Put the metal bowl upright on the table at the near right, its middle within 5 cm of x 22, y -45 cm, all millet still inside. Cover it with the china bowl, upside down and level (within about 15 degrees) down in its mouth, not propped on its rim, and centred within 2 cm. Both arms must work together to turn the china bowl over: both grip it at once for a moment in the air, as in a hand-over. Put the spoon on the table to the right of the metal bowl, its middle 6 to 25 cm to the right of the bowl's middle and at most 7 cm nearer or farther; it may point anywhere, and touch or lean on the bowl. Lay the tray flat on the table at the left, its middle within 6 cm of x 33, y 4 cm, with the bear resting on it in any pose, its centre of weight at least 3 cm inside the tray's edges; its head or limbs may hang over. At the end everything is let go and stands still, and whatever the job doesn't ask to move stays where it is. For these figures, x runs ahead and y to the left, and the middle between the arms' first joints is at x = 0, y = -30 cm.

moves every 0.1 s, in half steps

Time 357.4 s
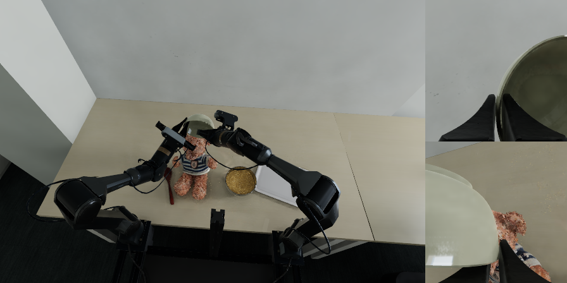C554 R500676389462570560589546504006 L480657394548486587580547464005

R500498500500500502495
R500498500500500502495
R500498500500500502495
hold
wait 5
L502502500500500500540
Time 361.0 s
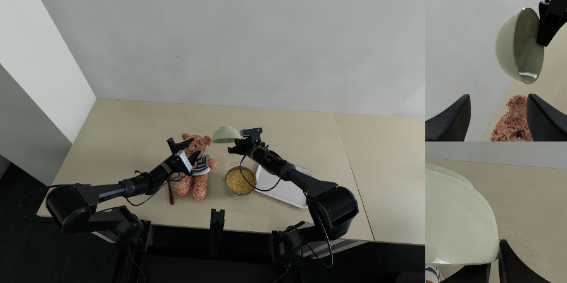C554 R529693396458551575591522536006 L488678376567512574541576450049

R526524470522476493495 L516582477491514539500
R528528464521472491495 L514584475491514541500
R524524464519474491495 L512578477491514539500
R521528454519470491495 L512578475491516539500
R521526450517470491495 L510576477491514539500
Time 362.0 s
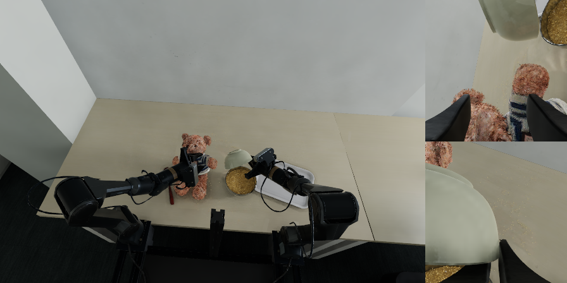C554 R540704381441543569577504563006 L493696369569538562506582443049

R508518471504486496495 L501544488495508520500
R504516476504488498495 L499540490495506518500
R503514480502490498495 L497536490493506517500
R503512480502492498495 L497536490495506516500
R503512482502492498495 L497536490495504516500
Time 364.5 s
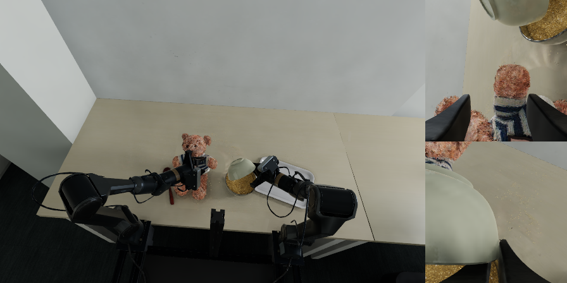C554 R542707375436542564571499571006 L495700367569544558495582443049

R500506498 L498532496495500508522
R504510498 L502538496495500508522
R504520498 L514546505495500508510
R506524500 L523550512496500506500
R504526502 L527546520496500506500
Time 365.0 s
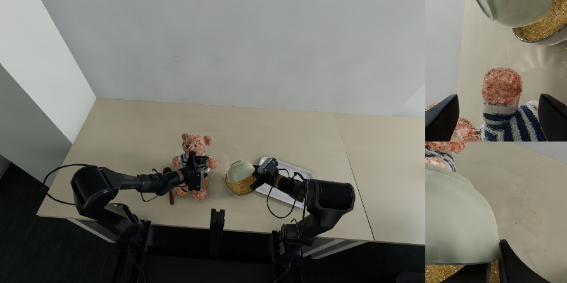C554 R542711374435542563569500572006 L498705369568546557494581442071

R504520506 L525538520
R505516508 L519532519496500506500
R502508506 L509528511496500506500
R502508504 L507526508496500506500
R500508502 L505526508496500506500
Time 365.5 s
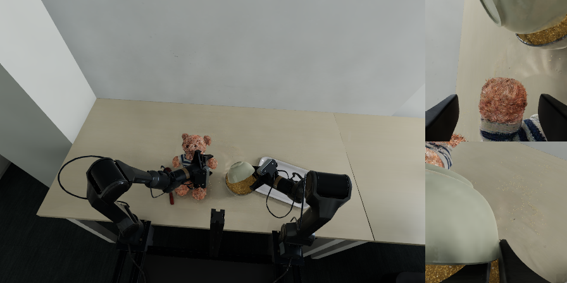C554 R542714375435542564570500571006 L503708372569546557494581442071

R500508502 L507526508496500506500
R500508502 L507528508496500506500
R498508502 L505528508496500506500
R498508500 L504528506496500506500
R500506500 L502524504496500506500
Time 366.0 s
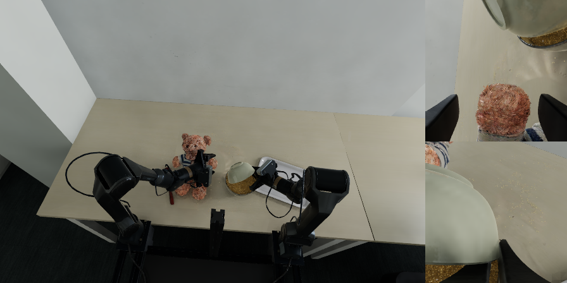C554 R542716375436542564571500571006 L505710374569546557494581442071

L498520502496500506500
L496520498496500506500
L494520496496500506500
L494520496496500506500
L492520497496500506500
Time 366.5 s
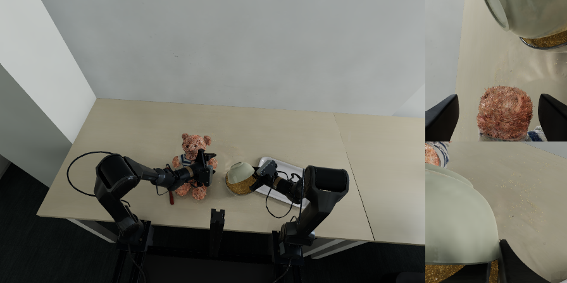C554 R543716375436542564571500571006 L506710375569545557494581442071

L492520497496500506500
L492520497496500506500
L492522497494500506500
L492522497495500508500
L492522497495500508500
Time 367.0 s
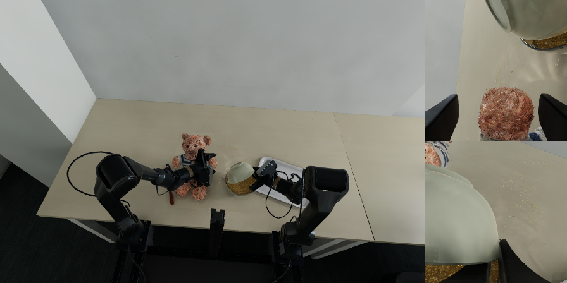C554 R542716375436542564571499571006 L506710375569545557495582442071

L490522497495500508500
L490524497495500508500
L490524497495498508500
R498500500500500500540 L490524497495498508460
R500500500500500500540 L490524497497500508460
R500502500498500498540 L490524495497500508460
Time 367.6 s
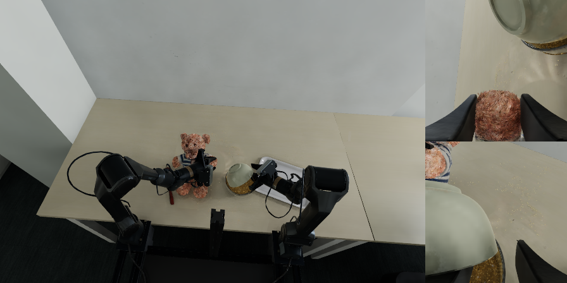C554 R542715376435540565571500571043 L506710375569545557495581442035

R502506498498500496540 L490522497497500508463
R504508498496502496540 L490522495497500508468
R504508500498502496533 L490522495497500508468
R504508500498500496517 L490522497497500508468
R504508498498500496506 L492522497497500508490
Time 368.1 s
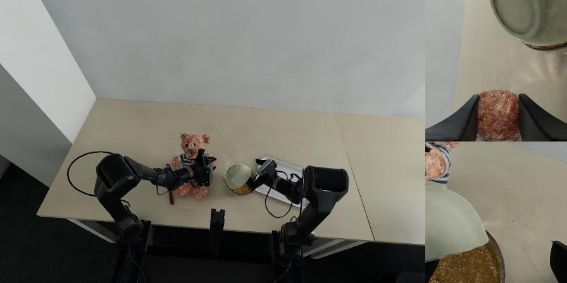C554 R542715376435540565571500570099 L506710375569545557494581442032

R504508498 L490522495497500508490
R504508496 L490522495497500508490
R504508496 L490522497497500508490
R502510496 L490522497497500508490
R502510496 L490522495497500508490
R502510496 L490522497497500508490
R504510496 L490522497497500508490
R511510489494500494500 L490518495497500508490
R517510481494500494500 L490516495497500508490
R528510466491500491500 L490502495497500508490
R537512451489500489500 L490486495497500508490
R540514441487498487500 L492488497497500508490
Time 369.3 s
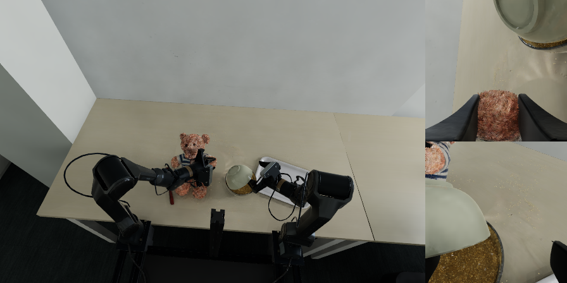C554 R546714371436541565572500570099 L505709374568547556493581441032

R540516433485498485500 L494494498
R539516429485498485500 L496502500
R539516431485498485500 L496506498
R529516448487498489500 L496504500
R516502469491498491500 L496504500
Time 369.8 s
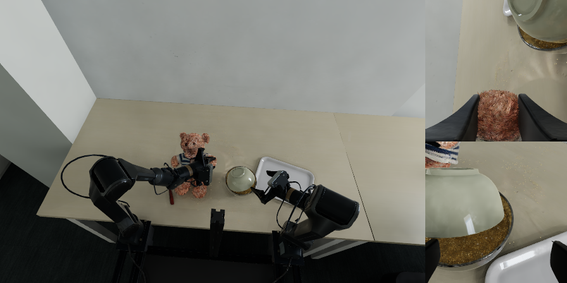C554 R552714360438549561570500571099 L505708374568547556493580441032

R507488487496500494500 L496504498
R506488496496502496500 L496504498
R507490508 L496506498
R505490514500502496500 L496504498
R503492516 L496504498
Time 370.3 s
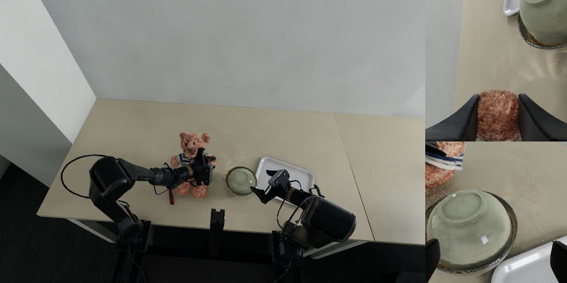C554 R551710359437548561570502571099 L505708374568547556493580441032

R503494518502502494500 L496504498
R507494520502504494500 L496506498
R509494521502504494500 L496504498
R509494521502506494500 L496504498
R511498517502506494500 L496504498
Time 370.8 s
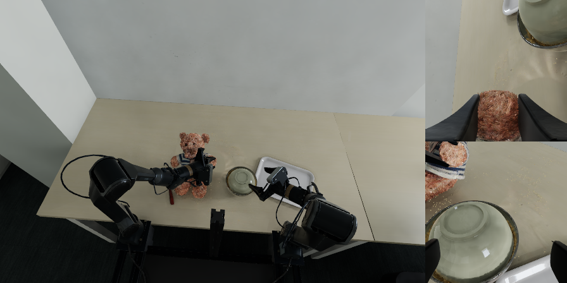C554 R549708361435546561569502572099 L505708374568548556493580440032

R515502513501506492500 L498504500
R517506511499506492500 L498504498
R515506511499504492500 L496504498
R515506511499504492500 L496504500
R517506509499504492500 L498504500
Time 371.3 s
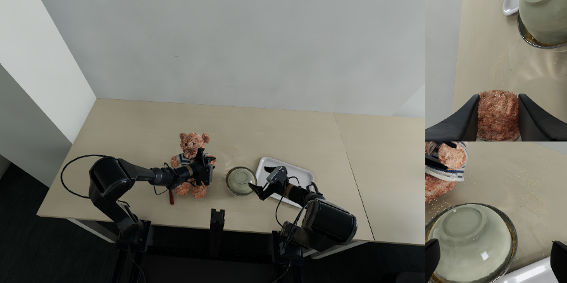C554 R548707362435545561569502572099 L505708374568548556493580440032

R517508509499504492500 L496504500
R515508509499504492500 L496504498
R515508509499504492500 L496504500
R515508509499504492500 L498504500
R515508509499506492500 L496504500
R515508509499504492500 L496504498
R515508507499504492500 L496504498
R515508507499504492500 L496504500
R515508507497504492500 L498504500
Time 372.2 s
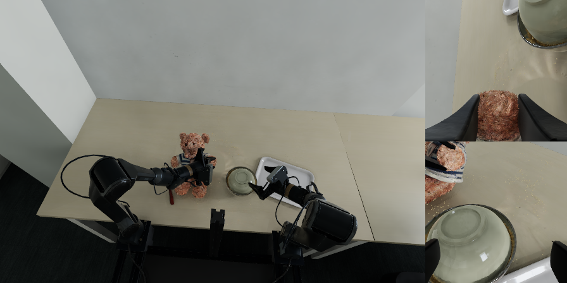C554 R549707362435545562570502572099 L505708374568548556493580440032

R517508507497510492460 L496504500
R517506509498514494460 L496504498
R519504511494528496460 L496504500
R519504509490538501460 L498504500
R523508508486548507464 L498504500
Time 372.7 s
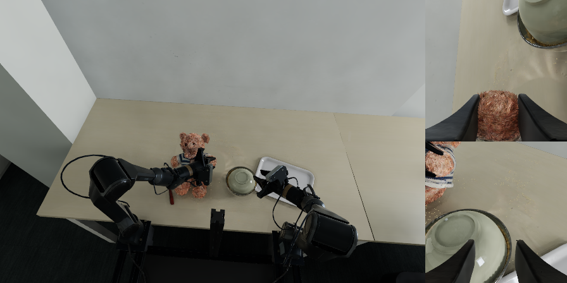C554 R549706363443545568578504563029 L505708374568548556493580440032

R527512510487552509481 L496504498
R533514512485554509495 L496504498
R539516511483552509500 L496504500
R547518507481552509500 L496504500
R548518503478548507500 L496504500
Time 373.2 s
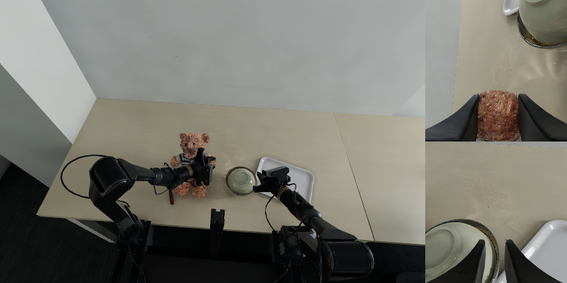C554 R554707365463547580593517533017 L505708374568548556493580440032

R552520496474546508500 L498504498
R553520490472546508500 L496504498
R553516488473544510500 L498502500
R551512484471542510500
R549512479469540512500
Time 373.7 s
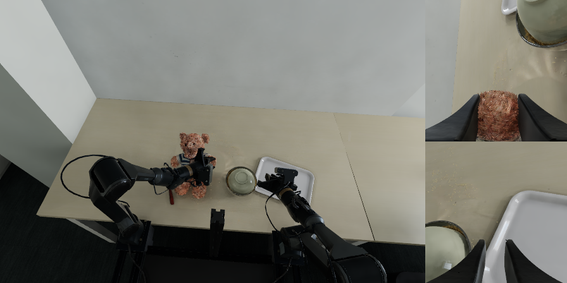C554 R564710363482558579596529500017 L505708374567548556492580440032

R546512473469538514500
R548514469467538518500
R550512467467536520500
R554512464467534520500
R550512463469530522500
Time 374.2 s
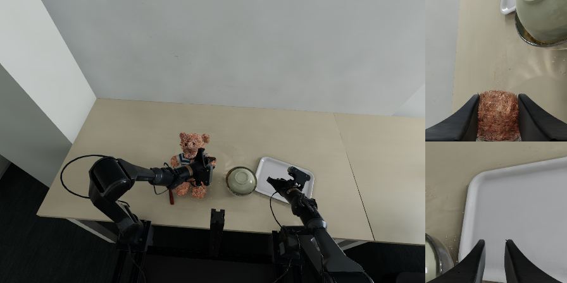C554 R575713357496572569586537466017 L505708374567549556491580441032

R544512465474524524500
R544510467476520524500
R544510469479516521500
R544514471482514523500
R546518467484514527500
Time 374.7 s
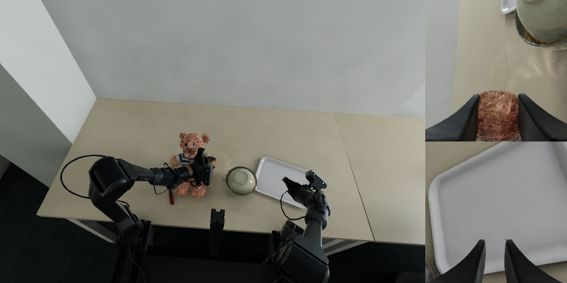C554 R588717349499581559570542443017 L505708374567549556491580441032

R546518467488512531500
R546516463494512534500
R545516461498512536500
R543514455507510540500
R539512455511510539500
